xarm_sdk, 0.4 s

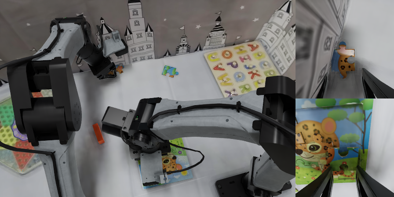R 159 23 27, 0 -2 -100, 9 100 -2, 38. L 463 82 28, 8 -37 -93, -96 -26 2, 55. Camera 7 67 684, 43 -11 -90, -25 -97 0
right.set_servo_cartesian([159.3, 23.1, 26.5, -179.0, 0.0, 174.8])
right.set_gripper_position(333)
left.set_servo_cartesian([463.0, 82.2, 27.7, 178.6, -21.9, -74.2])
left.set_gripper_position(473)

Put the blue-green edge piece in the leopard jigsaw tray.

right.set_servo_cartesian([154.1, 31.2, 22.8, -179.1, 0.0, 177.2])
right.set_gripper_position(227)
left.set_gripper_position(476)
